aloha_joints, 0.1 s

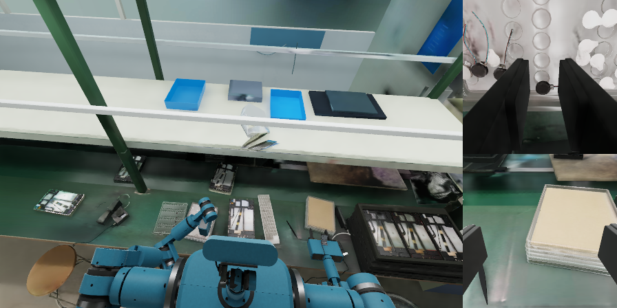R joints 70 -90 77 116 -31 -29 -153, 387 -429 140, 94 -2 -34, -2 -100 2, 72. L joints -107 -100 143 -104 -9 122 -141, 388 168 55, 0 0 -100, 99 -13 0, 18. Camera -111 16 1252, 67 4 -74, 8 -100 2
[-1.862, -1.748, 2.500, -1.822, -0.151, 2.134, -2.456, 0.25, 1.220, -1.577, 1.337, 2.028, -0.545, -0.510, -2.679, 1.00]

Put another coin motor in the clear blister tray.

[-1.861, -1.746, 2.499, -1.821, -0.154, 2.131, -2.452, 0.22, 1.220, -1.577, 1.337, 2.028, -0.545, -0.510, -2.679, 1.00]
